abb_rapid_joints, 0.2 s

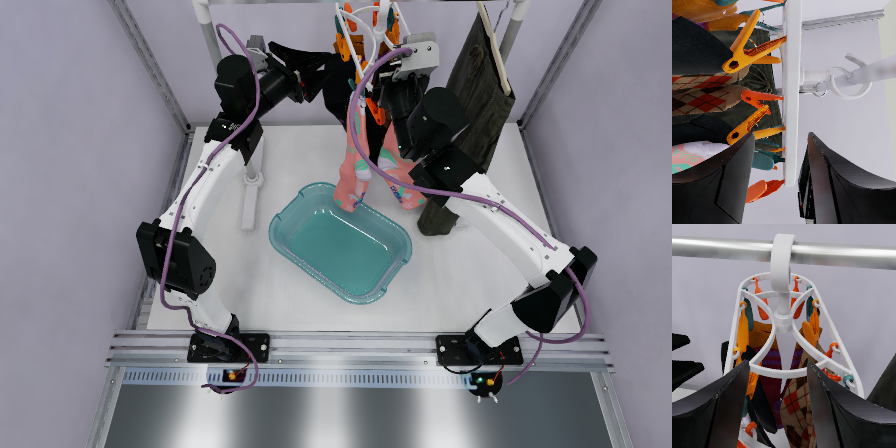R joints 42 87 94 12 30 -11, 406 -69 516, 95 17 28, 17 -98 2, 43. L joints -17 99 100 5 27 -87, 458 51 473, 71 -70 11, -15 0 99, 42. Camera -184 7 962, 49 3 -87, 1 -100 -3
T_ROB_R: MoveAbsJ [41.6,86.9,94.1,11.9,30.3,-11.3], vmax, fine, tool0;
T_ROB_R: g_MoveTo 43.3;
T_ROB_L: MoveAbsJ [-17.5,98.7,99.9,5.5,27.1,-87.2], vmax, fine, tool0;
T_ROB_L: g_MoveTo 41.9;

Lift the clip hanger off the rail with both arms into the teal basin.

T_ROB_R: MoveAbsJ [41.5,86.9,95.9,12.1,30.1,-11.7], vmax, fine, tool0;
T_ROB_R: g_MoveTo 42.1;
T_ROB_L: MoveAbsJ [-17.4,99.1,101.4,6.8,27.6,-87.7], vmax, fine, tool0;
T_ROB_L: g_MoveTo 41.7;
